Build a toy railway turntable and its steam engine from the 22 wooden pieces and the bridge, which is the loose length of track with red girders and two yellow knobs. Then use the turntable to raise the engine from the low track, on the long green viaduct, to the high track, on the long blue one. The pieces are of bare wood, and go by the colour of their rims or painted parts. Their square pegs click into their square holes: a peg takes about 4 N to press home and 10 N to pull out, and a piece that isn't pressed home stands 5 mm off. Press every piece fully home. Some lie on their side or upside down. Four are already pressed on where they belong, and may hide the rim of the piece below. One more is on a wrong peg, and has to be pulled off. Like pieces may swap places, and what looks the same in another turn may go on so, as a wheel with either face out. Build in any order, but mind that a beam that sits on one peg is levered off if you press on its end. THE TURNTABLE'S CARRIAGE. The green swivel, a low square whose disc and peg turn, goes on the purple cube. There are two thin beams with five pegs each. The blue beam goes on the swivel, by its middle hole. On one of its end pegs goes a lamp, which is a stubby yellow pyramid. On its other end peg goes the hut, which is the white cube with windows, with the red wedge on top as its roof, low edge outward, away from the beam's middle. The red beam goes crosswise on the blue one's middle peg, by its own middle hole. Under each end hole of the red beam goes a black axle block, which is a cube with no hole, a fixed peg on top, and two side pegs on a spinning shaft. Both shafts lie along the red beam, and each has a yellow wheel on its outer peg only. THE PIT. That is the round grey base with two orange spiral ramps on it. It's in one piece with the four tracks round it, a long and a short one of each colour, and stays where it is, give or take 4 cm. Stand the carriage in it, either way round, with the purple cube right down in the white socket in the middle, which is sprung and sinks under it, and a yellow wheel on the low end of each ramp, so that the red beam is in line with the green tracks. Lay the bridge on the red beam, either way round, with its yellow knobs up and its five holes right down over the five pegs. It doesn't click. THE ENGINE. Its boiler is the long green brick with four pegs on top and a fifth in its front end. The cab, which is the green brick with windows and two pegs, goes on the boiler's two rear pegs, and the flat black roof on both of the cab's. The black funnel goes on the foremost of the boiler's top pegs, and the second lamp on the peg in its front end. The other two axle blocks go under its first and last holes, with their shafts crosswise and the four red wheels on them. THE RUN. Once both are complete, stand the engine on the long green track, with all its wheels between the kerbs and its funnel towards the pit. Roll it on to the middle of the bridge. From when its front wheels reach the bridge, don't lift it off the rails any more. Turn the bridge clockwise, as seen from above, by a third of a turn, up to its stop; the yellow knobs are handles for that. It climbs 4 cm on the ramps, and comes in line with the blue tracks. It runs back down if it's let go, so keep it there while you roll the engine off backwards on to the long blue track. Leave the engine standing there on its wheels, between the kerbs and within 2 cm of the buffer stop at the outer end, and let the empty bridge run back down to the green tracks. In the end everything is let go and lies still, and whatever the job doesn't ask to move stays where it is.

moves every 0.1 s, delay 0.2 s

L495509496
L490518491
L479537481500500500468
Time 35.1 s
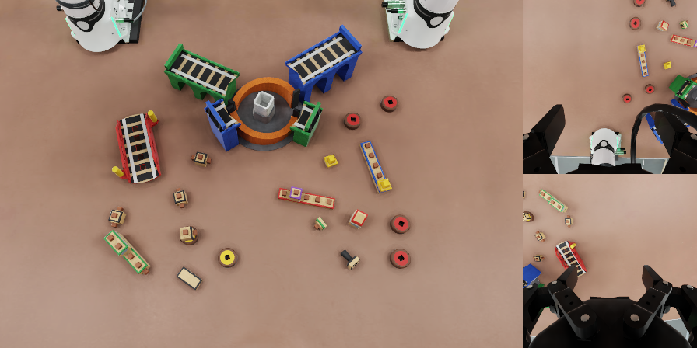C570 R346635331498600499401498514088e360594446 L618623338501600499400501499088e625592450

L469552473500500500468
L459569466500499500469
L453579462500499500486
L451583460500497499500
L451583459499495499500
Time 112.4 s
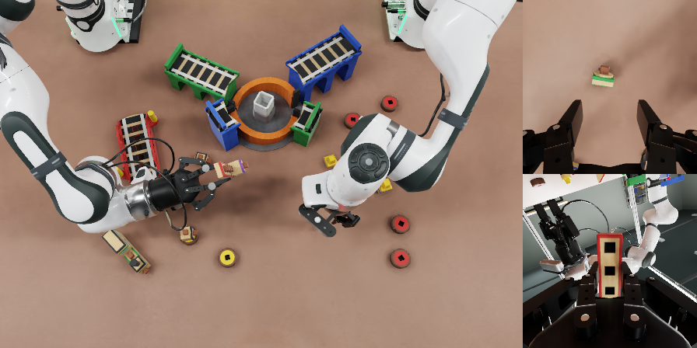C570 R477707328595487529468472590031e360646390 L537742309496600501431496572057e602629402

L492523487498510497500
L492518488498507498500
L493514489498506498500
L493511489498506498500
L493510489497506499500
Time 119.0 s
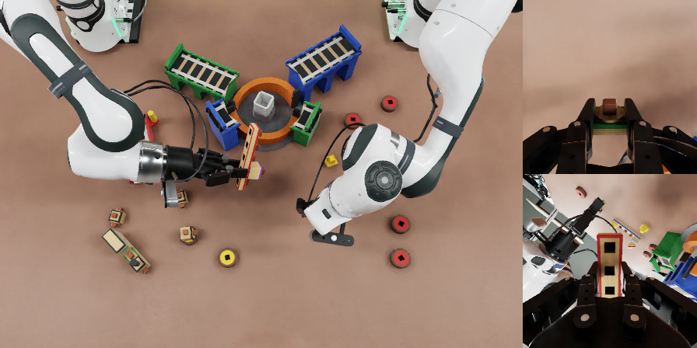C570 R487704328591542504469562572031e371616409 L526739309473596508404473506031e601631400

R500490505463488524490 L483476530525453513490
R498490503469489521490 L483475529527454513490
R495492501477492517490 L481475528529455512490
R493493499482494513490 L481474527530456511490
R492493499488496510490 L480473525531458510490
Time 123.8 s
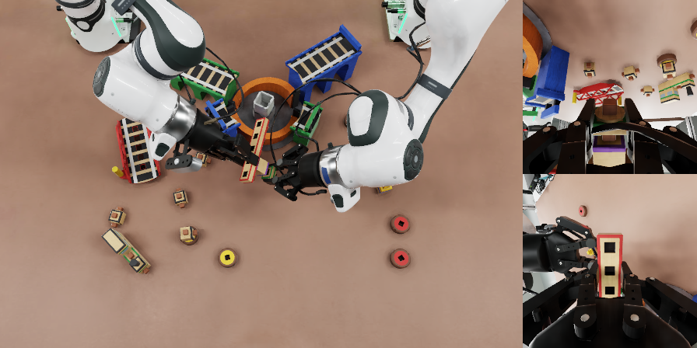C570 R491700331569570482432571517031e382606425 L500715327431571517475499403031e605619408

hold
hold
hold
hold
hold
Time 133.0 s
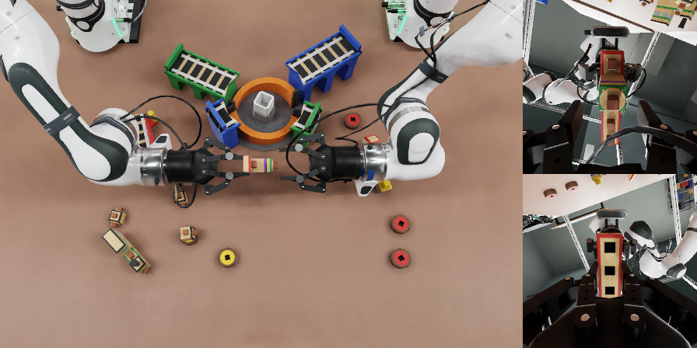C570 R490702329600502501499469595031e367625402 L505702330400500498502533406058e624622402

R499501501
hold
hold
hold
R501500502
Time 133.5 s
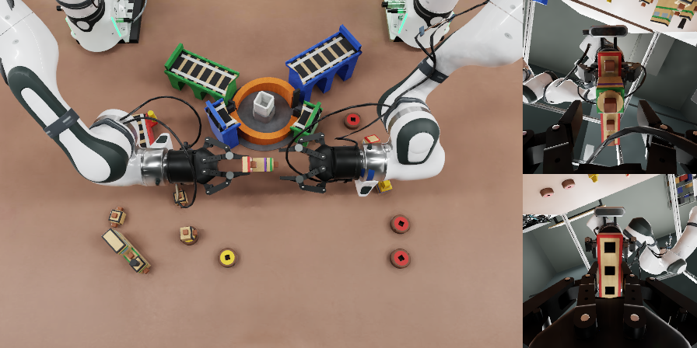C570 R490701329600499501499466594031e366626401 L505703330400500498502533406058e624622402

R500501502
R500501502
R500502502
R500502501
R500501501
hold
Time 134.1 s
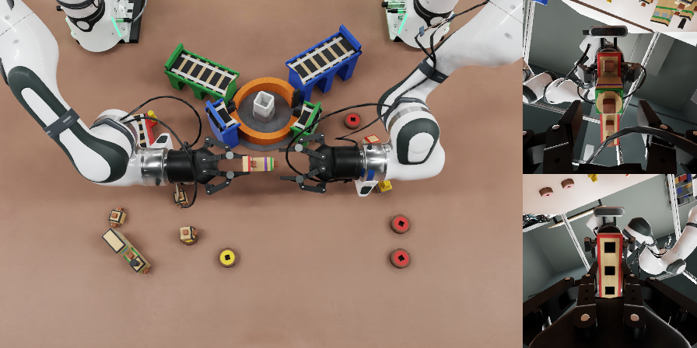C570 R490701330600499502498466594031e366626401 L505703330400500498502533406058e624622402

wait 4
L501501502
L501501502
L501501502
hold
hold
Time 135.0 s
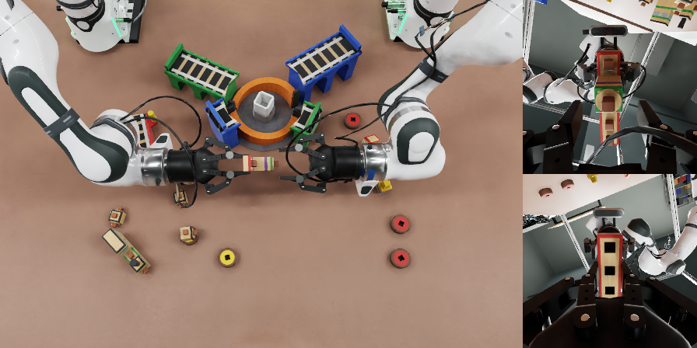C570 R490701330600500502498467594031e366626401 L505702330400500498502533405058e624622402

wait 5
L494500499
L487500499
L480499498501501499500
L475499497
L474498495
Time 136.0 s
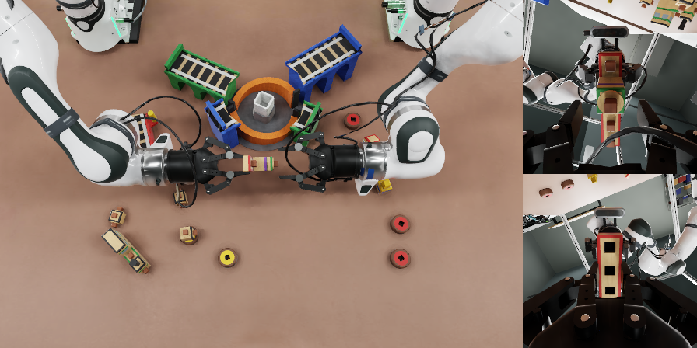C570 R490701330600500502498467594031e366626401 L505703330400501498502533406058e624621403

L475498493
L479499492
L482501492
L486502491
L488502490
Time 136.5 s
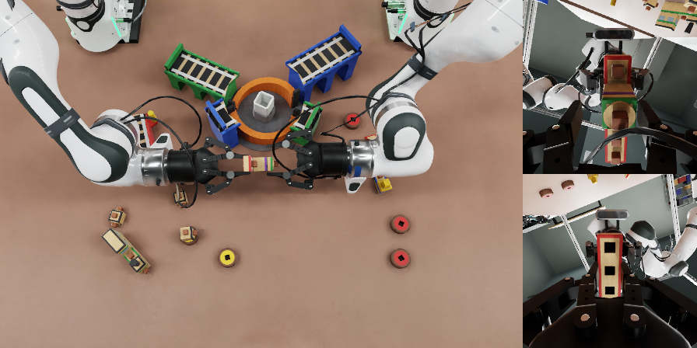C570 R490702330600500502498467594031e366626401 L497702332400503499502534406058e620621403

L490503490
L491503490
L492503490
L492503490
L492503490
L493504491
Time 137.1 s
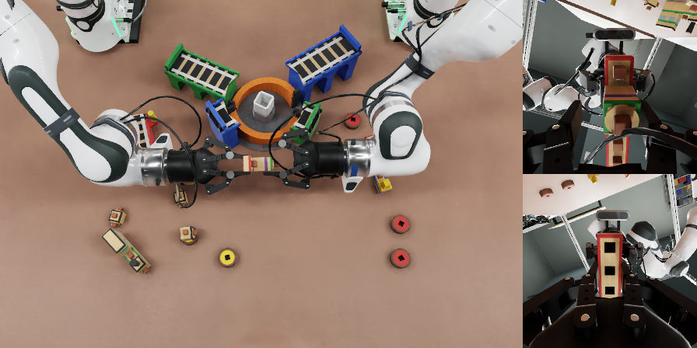C570 R490701330600500502498467594031e366626401 L496701332400504499502533406058e619622403

L494504494500499502460
L496503496500500502460
L499501499500500501460
L501499500499500500460
R501499502 L502497501498500500469
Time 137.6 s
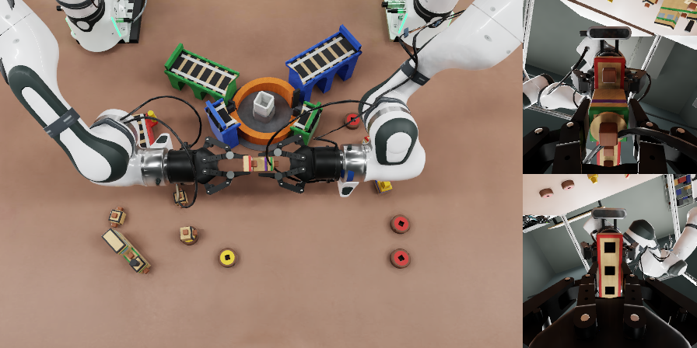C570 R490702329600500502498467594031e366626401 L494703329400501498502535406036e619625400

R501499502 L502497501498500500469
R501499502 L502497501498500500469
R501499502 L502497501
R501499502 L502497502
R501499502 L502497502
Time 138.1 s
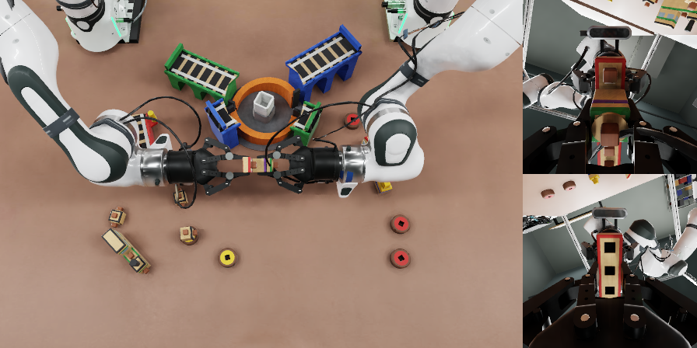C570 R490702329600501502499467594031e366625401 L494703329400501498502534406032e619626400

R501499502 L502498502
R501500503 L502498502
R501500503 L502498502
R501500503 L502499502
R501500503 L502499502
R501500502 L502499502
R500501502 L502499501
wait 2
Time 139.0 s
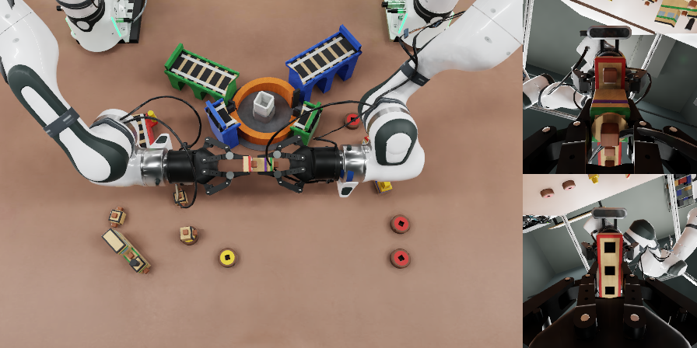C570 R490701329600500502498467594031e366625401 L494702329400501498502534406032e619625400

hold
R498501500 L501500500
R497500500 L503500500
R497500499 L503499499
R497500499 L503499499
R497500499 L503499499
R497500499 L503499499
R497500499 L503499499
R496500499 L503499499
R496500498 L503499498
R496500498 L503500498
R496500498 L503500498
R496500498 L503500498
R492500498 L507500498
R488501498 L510500498
R484501498500499500490 L515501498500501500490
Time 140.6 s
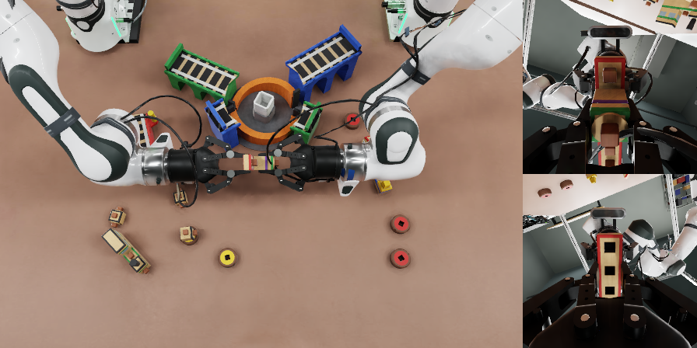C570 R490701330600500503497467594031e366625401 L494702330400501499501533406032e619625400

R479502497500498500490 L519502498500502500490
R479503496500499499490 L520503497500501501490
R478505496500501499490 L520505497500499501490
R478507495500503500490 L521507497500498500490
R477507494500505501490 L521508496500496499490
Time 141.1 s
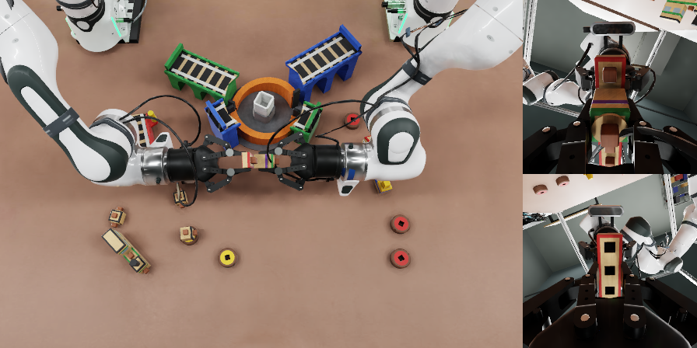C570 R490700331600497504495466594031e366625401 L495700331400498500499533406032e620624401

R476506492499505503490 L521506494500495497490
R476505491499505504490 L522505492500495495490
R476504489499504505490 L523505491501497494490
R476504488499503506490 L523505490501499493490
R485501493499500504490 L512504497502502495490
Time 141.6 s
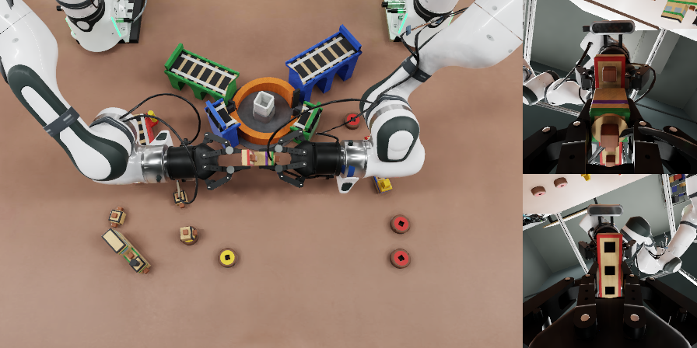C570 R489701332600498503496466594031e365625401 L496701331400498498501533405032e620624401

R497498497498496503490 L498506508503506496490
R504497499498497501490 L490508515503507498490
R505496498498499499490 L489509516504505500490
R505496496 L490510514504504499490
R505497495 L490510513504504499490
